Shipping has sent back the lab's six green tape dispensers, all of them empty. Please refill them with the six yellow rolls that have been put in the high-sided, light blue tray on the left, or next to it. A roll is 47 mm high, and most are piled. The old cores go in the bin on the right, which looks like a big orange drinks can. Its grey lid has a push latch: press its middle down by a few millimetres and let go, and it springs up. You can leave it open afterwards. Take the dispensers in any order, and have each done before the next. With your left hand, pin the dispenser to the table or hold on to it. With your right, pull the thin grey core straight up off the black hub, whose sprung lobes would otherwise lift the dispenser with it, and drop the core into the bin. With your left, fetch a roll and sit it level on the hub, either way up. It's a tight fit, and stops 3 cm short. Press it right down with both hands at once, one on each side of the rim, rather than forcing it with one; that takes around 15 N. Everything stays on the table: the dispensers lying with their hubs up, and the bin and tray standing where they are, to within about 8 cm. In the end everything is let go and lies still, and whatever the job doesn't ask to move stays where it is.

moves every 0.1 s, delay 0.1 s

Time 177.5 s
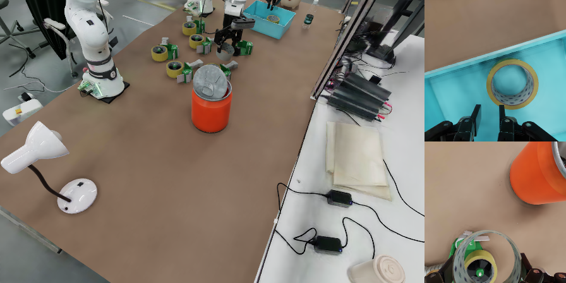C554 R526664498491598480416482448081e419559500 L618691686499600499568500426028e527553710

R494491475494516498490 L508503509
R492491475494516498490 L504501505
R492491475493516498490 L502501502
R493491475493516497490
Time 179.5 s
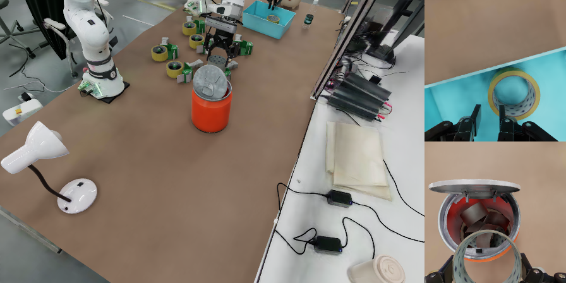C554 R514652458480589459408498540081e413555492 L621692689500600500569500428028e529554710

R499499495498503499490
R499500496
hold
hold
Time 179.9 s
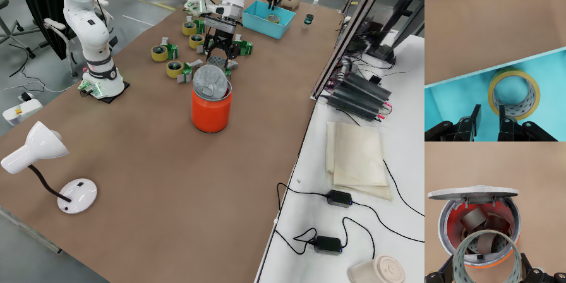C554 R514652456479588458410499543081e413555492 L621692689500600500569500428028e530554709

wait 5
R497501492 L500509501
R493503483 L499518502
R489507476 L499527502
R488509475 L499529501
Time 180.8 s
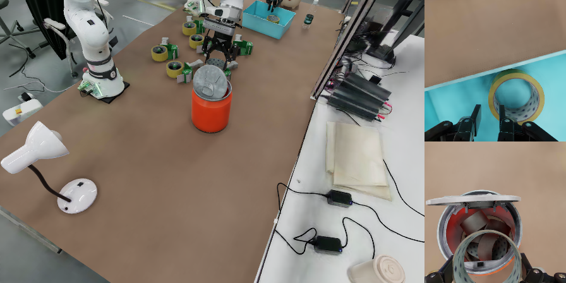C554 R512653451479588457410499543081e412554491 L620697689500600501569501428028e532555709

R490511480 L500526500
R492513483 L500523500
R495512489 L500516499
R497511492 L500511499
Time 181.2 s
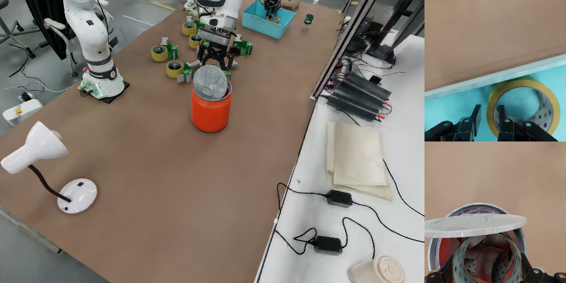C554 R508658443480588457409500543081e411553488 L620708690500600501569501428028e539559706

R499505497 L501505499
R500502499 L501501500
R500500500500501500514 L500499500499500500472
R500500500500501500508 L499499500499500500472
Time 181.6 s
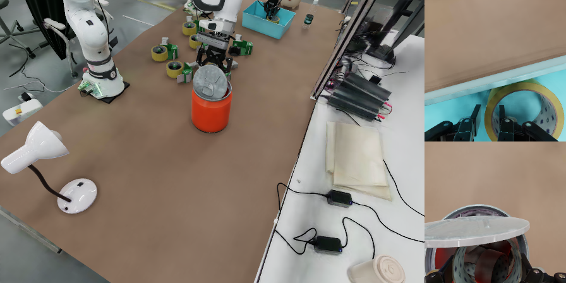C554 R507660442480588457410500543081e411553488 L620710689500600501569500428027e541560706

R500500500500500500508 L499500500500500500476
L499500500500500500486
R503495506 L499489500500500500491
R506490513 L500478500500500500493
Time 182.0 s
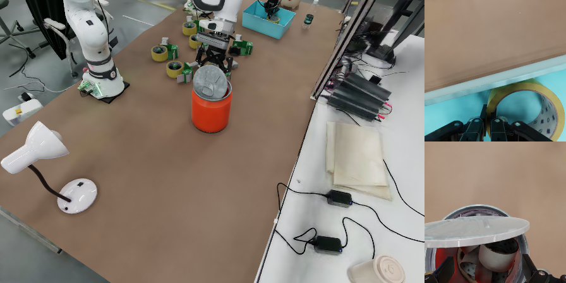C554 R508659442480588457410500543088e411553488 L620710689500600500569500428008e540559706

R508486518 L499466501500500500493
R508487517 L499464501501500501493
R506490513 L499471501
R504493509 L500475500
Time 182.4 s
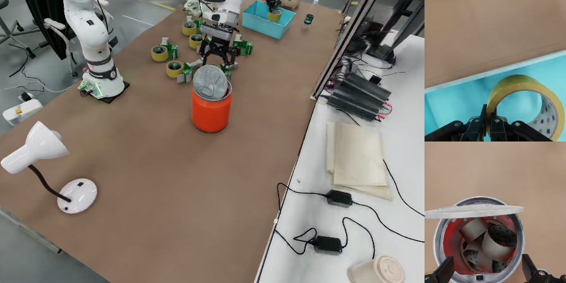C554 R511654449480588457409500542088e411553489 L620697689500600500569500427008e532555709

R502495507 L500479501
R502496505 L500481501
R502497504 L500484501
R501498503 L500489501
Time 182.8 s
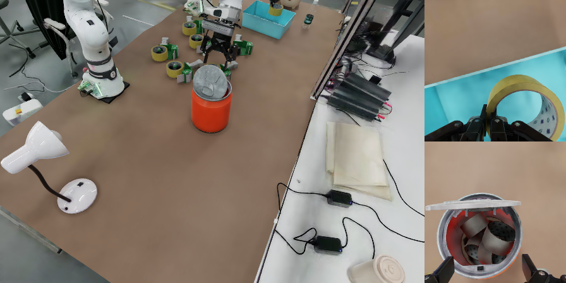C554 R512652451480588457409500542088e411554490 L620688689500600500569500427008e527552711

R501499502 L500493501
L500493500
L501493500
L501491500
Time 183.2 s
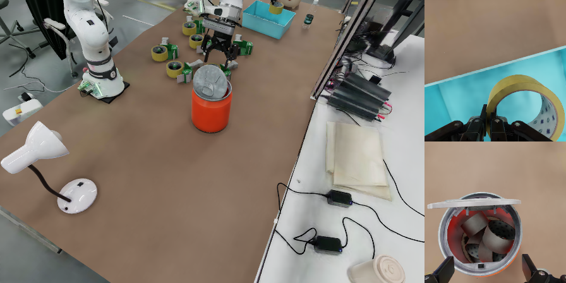C554 R512651452480588457409500543088e412554490 L620685689500600500569500427008e525552711

L500492501
L500492501
L500495501
L500497501
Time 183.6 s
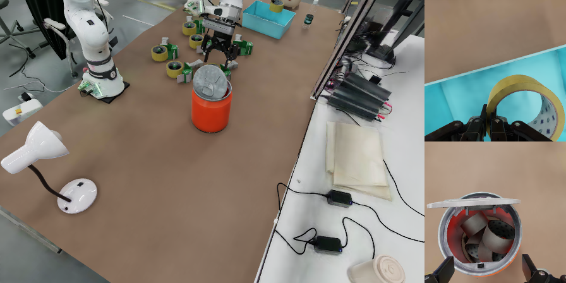C554 R512652452480588457410500543088e412554490 L620682689500600500569500427008e523551712

hold
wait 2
R502503510 L495498491500503500493
R504506520500499500500 L489497482500507500493
R506509529500498501491 L483496473500510500493
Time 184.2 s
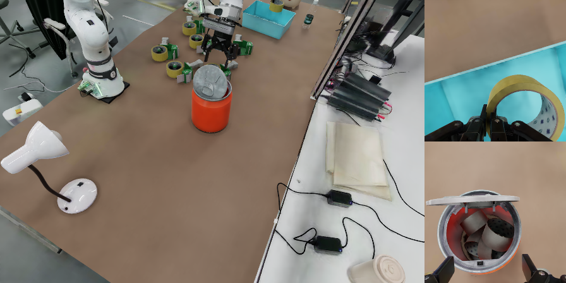C554 R513652455480588458409500542088e412554491 L619682687499600500566501425008e522551712

R507509530501497501491 L482496473500511500493
R507509531501497501460 L482496472500512500493
R507509531501497501460 L482495471499512500493
R507509531501498501460 L481496472499511500493
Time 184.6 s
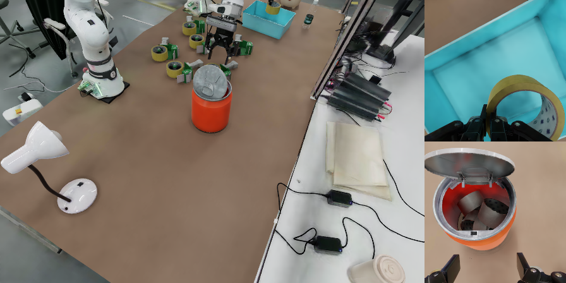C554 R516656468480589458408498538072e415556495 L611680675500600500552501415008e518550711

R508509530501498501460 L481497472500511500493
R507508530501498501460 L481498471500511500493
R506509531501498501460 L482498471500511500493
R507509531500498501460 L482498472500511500493
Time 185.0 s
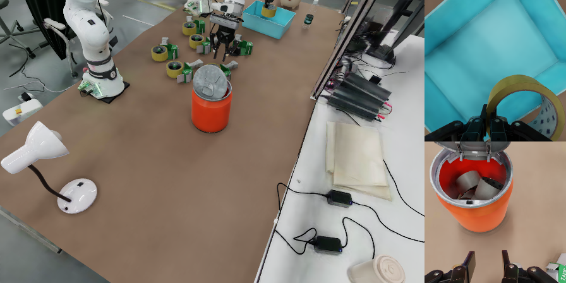C554 R519661481481589459406496535035e419559500 L603679662500600500537500407008e515549710

R507509531500497501470 L482499472500512500493
R508509532501497501479 L482501471500512500493
R507508531501498501488 L482502472500511500493
R508508529501498501500 L483503472499511500493
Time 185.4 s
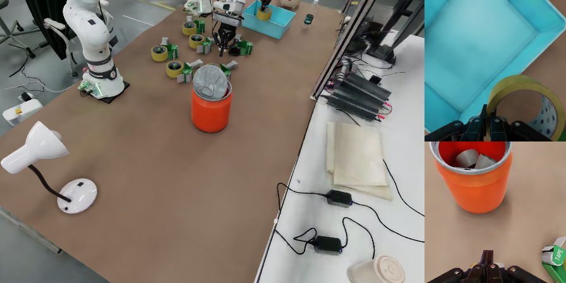C554 R522665495481589459405494531002e422563506 L595679650500600501520501402008e513549708

R507508531501498501500 L483504471499511500493
R507509532502497500500 L483505471500511500493
R507508531503497499500 L483506470500511500493
R508509530505497498500 L484506469500511500493
